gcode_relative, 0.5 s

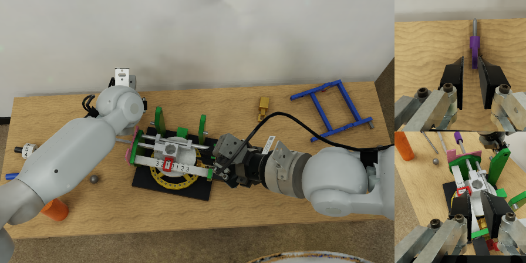R 408 18 467, 41 66 -63, 86 -51 3, 17. L 660 195 244, 50 3 -87, -3 -100 -5, 18. Camera 129 45 1214, 41 -3 -91, -6 -100 0

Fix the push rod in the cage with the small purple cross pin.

T1 G91 G1 X0.0 Y0.0 Z0.0 A0.0 B0.0 C0.0 S17.6
T2 G91 G1 X-0.3 Y-1.1 Z-1.2 A0.0 B0.0 C0.0 S17.4
